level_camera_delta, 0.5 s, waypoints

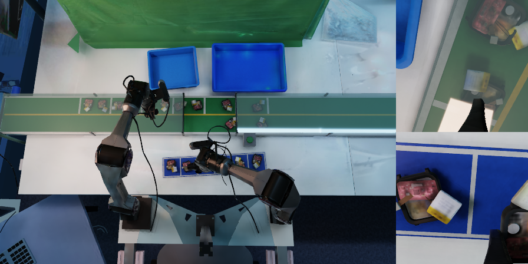R 8 1177 145, 1 100 -1, 99 -1 12, 36. L -220 1138 389, 1 100 5, 32 4 -95, 56. Camera 1231, -2 97 24, 100 2 0

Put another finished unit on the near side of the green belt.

R500460570503470502471 L500500501500500500501
